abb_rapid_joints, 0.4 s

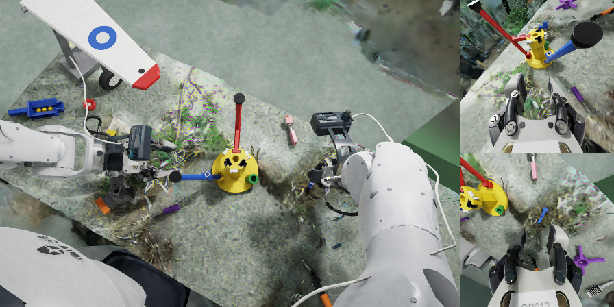R joints -143 66 98 -85 45 -25 27, 499 -253 111, 19 32 -93, 59 -80 -15, 43. L joints 49 -37 -1 -108 49 6 5, 383 40 82, 50 -79 -34, -86 -47 -17, 43. Camera 176 -213 956, 30 17 -94, 48 -88 0
T_ROB_R: MoveAbsJ [-143.4,65.9,97.7,-84.5,44.9,-24.5,27.0], vmax, fine, tool0;
T_ROB_R: g_MoveTo 43.2;
T_ROB_L: MoveAbsJ [48.7,-37.1,-1.4,-108.2,49.4,6.0,5.4], vmax, fine, tool0;
T_ROB_L: g_MoveTo 43.5;

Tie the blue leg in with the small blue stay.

T_ROB_R: MoveAbsJ [-153.6,77.5,101.6,-68.3,65.0,-6.7,52.5], vmax, fine, tool0;
T_ROB_R: g_MoveTo 42.4;
T_ROB_L: MoveAbsJ [47.0,-27.8,-3.4,-126.3,44.1,5.3,-1.8], vmax, fine, tool0;
T_ROB_L: g_MoveTo 44.1;
